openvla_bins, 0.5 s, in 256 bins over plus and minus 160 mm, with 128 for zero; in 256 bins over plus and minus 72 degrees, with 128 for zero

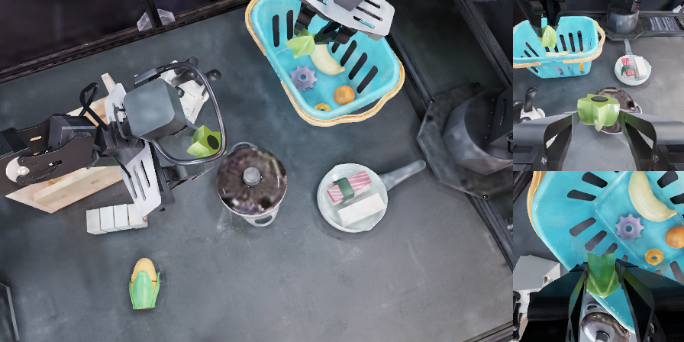R 80 -212 628, -29 5 96, 91 34 26, 24. L -76 -30 537, 69 -8 72, 37 90 -25, 47. Camera 704, 1 -27 -96

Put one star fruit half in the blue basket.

116 120 210 130 131 130 0 128 128 128 128 128 128 5
